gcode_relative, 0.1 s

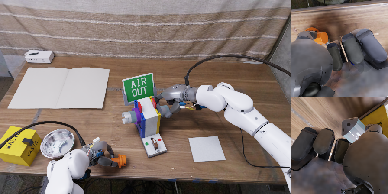R 584 -93 103, -11 33 -94, -95 -31 0, 45, tips -17 -140 238, -16 -193 238, 4 -138 136, 28 -137 128, 36 -151 114. L 389 106 32, -20 -42 -88, 82 42 -39, 20, tips -52 154 219, -52 183 221, -24 140 124, -1 144 121, 16 150 113. Camera 27 -1 824, 66 -2 -75, -1 -100 1

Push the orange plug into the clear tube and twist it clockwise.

T1 G91 G1 X0.0 Y0.0 Z0.0 A0.0 B0.0 C0.0 S0.0
T2 G91 G1 X1.5 Y0.2 Z2.8 A0.1 B-0.2 C0.1 S0.0
